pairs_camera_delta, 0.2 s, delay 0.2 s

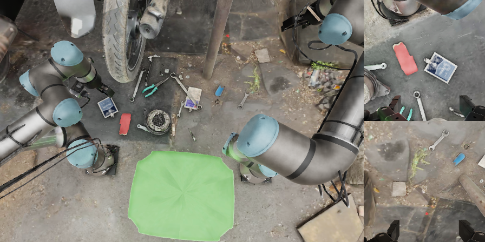R 452 -383 786, -12 -8 99, -97 20 -10, 88. L -362 -136 877, -4 23 97, -88 -48 7, 88. Camera 1049, 1 -36 -93

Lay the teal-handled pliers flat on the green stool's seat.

R: position x=+0 y=+0 z=+0 | L: position x=+5 y=+111 z=+53 rotation rx=-8.6 ry=-9.0 rz=+22.8
